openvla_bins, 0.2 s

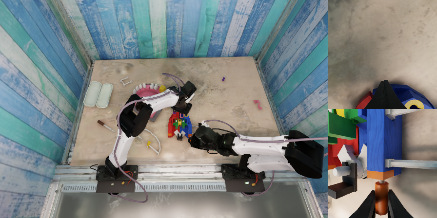R 140 162 933, -47 6 88, 85 29 44, 13. L 109 4 1029, 22 26 94, 84 44 -32, 0. Camera 924, -2 -50 -86

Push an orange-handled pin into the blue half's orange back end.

128 125 129 130 128 129 22 128 128 128 128 128 129 0
